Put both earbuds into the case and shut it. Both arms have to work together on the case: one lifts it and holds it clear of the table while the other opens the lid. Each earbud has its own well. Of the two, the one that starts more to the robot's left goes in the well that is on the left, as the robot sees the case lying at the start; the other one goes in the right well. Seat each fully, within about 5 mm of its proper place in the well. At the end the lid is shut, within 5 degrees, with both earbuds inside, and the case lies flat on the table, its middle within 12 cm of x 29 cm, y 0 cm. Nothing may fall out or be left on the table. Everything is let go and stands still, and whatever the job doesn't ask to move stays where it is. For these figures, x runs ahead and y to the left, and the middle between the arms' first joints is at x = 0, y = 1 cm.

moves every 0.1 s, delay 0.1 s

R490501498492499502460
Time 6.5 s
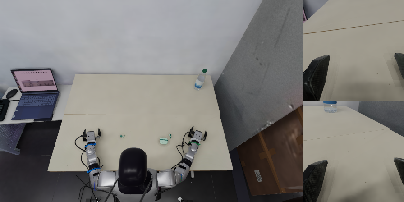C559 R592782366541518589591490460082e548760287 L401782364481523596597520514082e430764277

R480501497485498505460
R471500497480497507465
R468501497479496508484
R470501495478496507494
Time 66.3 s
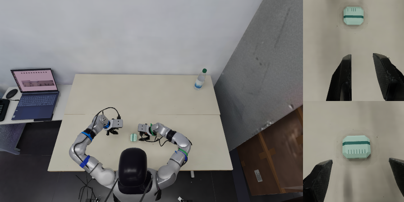C559 R485774350430572500500500600069e548723319 L453753348542591500503498400025e418701305

hold
hold
hold
hold
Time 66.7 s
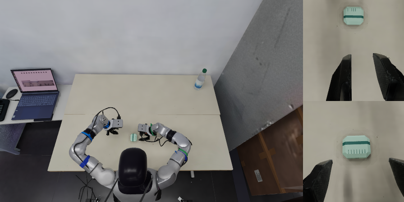C559 R485774350430572500500500600069e548723319 L453753348542591500503498400025e418701305

done
